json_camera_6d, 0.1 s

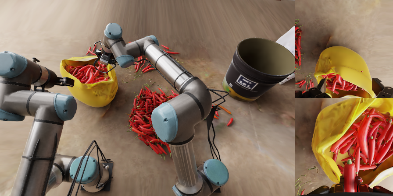R -254 -217 1014, -35 26 90, -90 -37 -24, 21. L -391 -62 767, -2 10 99, -100 -2 -2, 87. Camera 1031, 3 -56 -83
{"right": {"position": [-0.254, -0.217, 1.014], "rotation": [-0.271, 0.894, -0.358, -0.898, -0.369, -0.239], "gripper": 0.021}, "left": {"position": [-0.391, -0.062, 0.767], "rotation": [-0.021, 0.995, -0.101, -1.000, -0.023, -0.018], "gripper": 0.087}}

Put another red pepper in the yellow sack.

{"right": {"position": [-0.349, -0.233, 1.047], "rotation": [-0.270, 0.895, -0.354, -0.897, -0.368, -0.245], "gripper": 0.021}, "left": {"position": [-0.391, -0.062, 0.767], "rotation": [-0.021, 0.995, -0.101, -1.000, -0.022, -0.018], "gripper": 0.087}}
